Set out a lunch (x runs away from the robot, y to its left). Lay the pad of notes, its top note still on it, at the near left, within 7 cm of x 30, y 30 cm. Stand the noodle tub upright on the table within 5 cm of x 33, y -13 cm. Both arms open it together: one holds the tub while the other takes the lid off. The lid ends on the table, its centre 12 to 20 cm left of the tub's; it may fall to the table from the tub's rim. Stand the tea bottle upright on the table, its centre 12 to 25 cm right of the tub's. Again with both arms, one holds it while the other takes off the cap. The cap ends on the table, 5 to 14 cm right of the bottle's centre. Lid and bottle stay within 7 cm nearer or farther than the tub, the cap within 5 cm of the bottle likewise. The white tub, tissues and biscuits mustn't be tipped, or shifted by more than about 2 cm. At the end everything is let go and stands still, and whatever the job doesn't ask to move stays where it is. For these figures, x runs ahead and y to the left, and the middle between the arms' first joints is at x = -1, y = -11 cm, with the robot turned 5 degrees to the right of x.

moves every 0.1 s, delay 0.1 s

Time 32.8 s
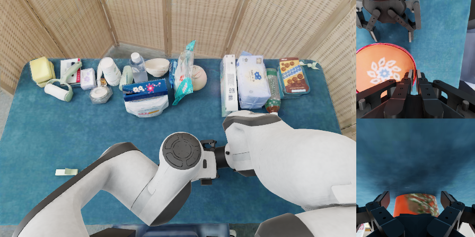C568 R522703286426568496504499400085e553555238 L509673271501600499503499400005e449541198

R501499500
R501499501
R501499501
R501498501
R501498501
R501499500
R501499500
R501499500
R500499500
R498499500
R495499500
R493499499
R493499499
R492499499
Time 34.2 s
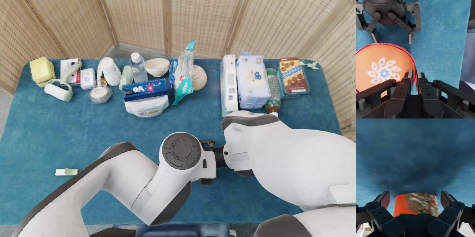C568 R520703286426567497504499400085e553555238 L509673271501600499503499400005e449541198

R492499499
R492499499
R491499499
R491499499
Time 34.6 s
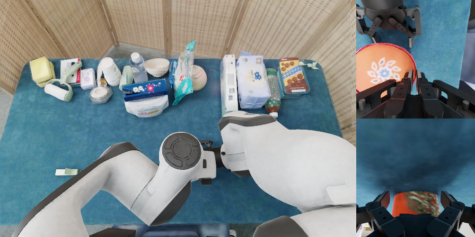C568 R518703286426567497504499400085e552555237 L509673271501600499503499400005e449541197

R491499499
R491499500
R491499500
R491499500
